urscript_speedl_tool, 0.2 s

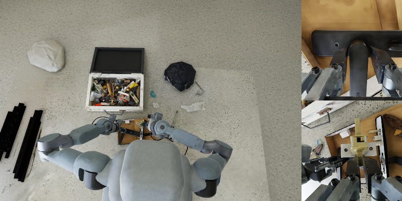R -49 1313 238, -45 87 21, 86 48 -18, 7. L -188 1451 211, 37 93 1, 90 -36 -26, 30. Camera 1502, 1 95 31, 100 -1 0

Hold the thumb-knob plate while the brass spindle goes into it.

speedl(in_tool([0.005, 0.010, -0.037, -0.02, 0.06, -0.18]), a=5) # right
rq_move(255) # right
speedl(in_tool([0.000, -0.002, 0.002, -0.01, -0.01, 0.03]), a=5) # left
rq_move(255) # left
